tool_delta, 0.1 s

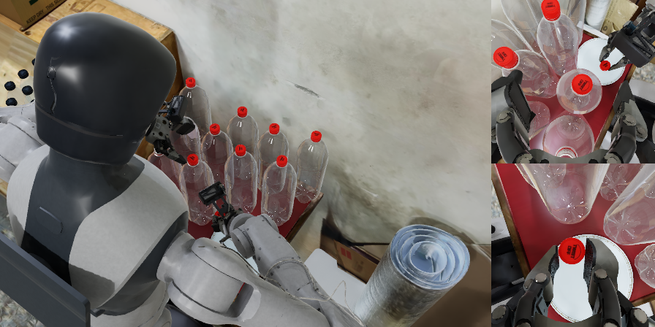R -74 1188 633, -40 69 60, 82 -1 57, 28. L -154 995 739, 80 59 -10, -12 0 -99, 93. Camera 1356, 0 82 57, 100 0 0

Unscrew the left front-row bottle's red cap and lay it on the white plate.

R469504523495499507472 L512505508498496502499
